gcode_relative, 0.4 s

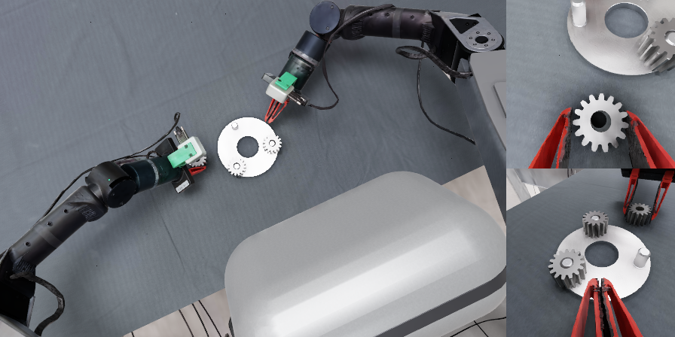R 383 -87 48, -45 78 -44, 87 49 -2, 0. L 378 97 17, 4 -64 -77, -100 -5 -1, 42. Camera 201 46 900, 12 -6 -99, -44 -90 0

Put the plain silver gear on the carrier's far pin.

T1 G91 G1 X8.3 Y6.6 Z2.8 A0.5 B-0.9 C4.8 S0.0
T2 G91 G1 X2.3 Y3.0 Z13.6 A0.2 B-0.2 C0.1 S28.1
